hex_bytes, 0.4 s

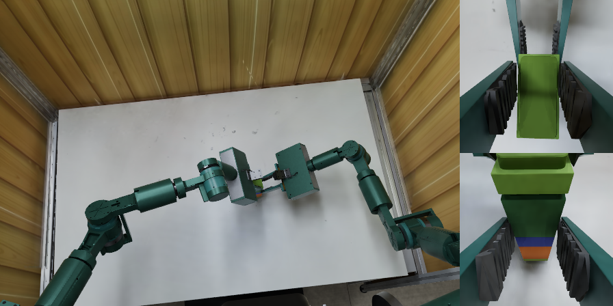R 89 1306 372, -80 56 -19, -23 1 97, 32. L 58 1257 365, 43 90 11, 23 1 -97, 31. Camera 1385, -1 94 35, 100 2 0

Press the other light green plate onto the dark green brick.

800800800800800800FFF7CB7FE82A800800800FFF
